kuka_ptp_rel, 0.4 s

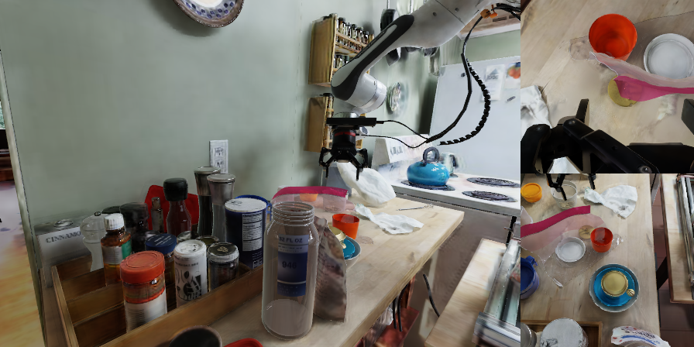R joints -31 9 27 -126 22 115 42, 466 55 143, -26 41 -87, 86 51 -1, 87. Camera 64 763 315, 73 -65 -20, -67 -75 2

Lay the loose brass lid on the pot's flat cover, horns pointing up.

PTP_REL {A1 -1.92, A2 7.37, A3 -1.30, A4 2.04, A5 2.69, A6 -0.90, A7 -3.30}
GRIP(87.5)
